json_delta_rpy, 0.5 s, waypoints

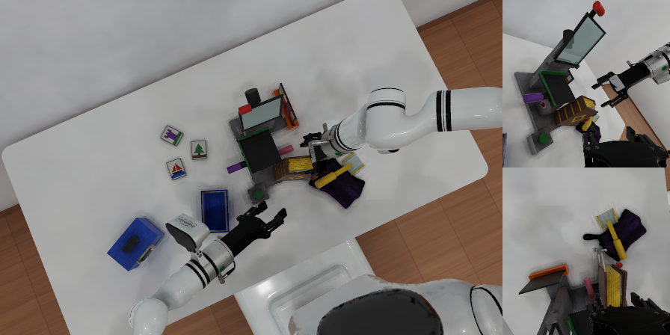R 333 -104 157, 4 23 -97, -96 28 2, 58. L 262 28 192, 20 -87 -44, -51 -48 71, 56. Camera 275 76 1087, 10 -6 -99, -44 -90 1

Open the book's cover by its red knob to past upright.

{"right": {"position": {"x": -4.0, "y": 4.3, "z": -12.8}, "rotation": {"roll": -0.4, "pitch": 1.2, "yaw": -0.8}}, "left": {"position": {"x": -19.9, "y": -4.0, "z": 10.0}, "rotation": {"roll": -8.5, "pitch": -14.1, "yaw": -5.4}, "grip": 0.91}}
